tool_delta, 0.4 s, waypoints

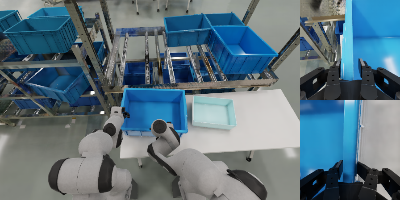R 25 1047 417, -1 95 31, -1 31 -95, 27. L -227 1028 551, 2 71 70, 100 2 -6, 32. Camera 1182, -2 84 54, 100 3 0

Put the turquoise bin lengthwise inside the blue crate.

R493499505500499501524 L491497499501500499519
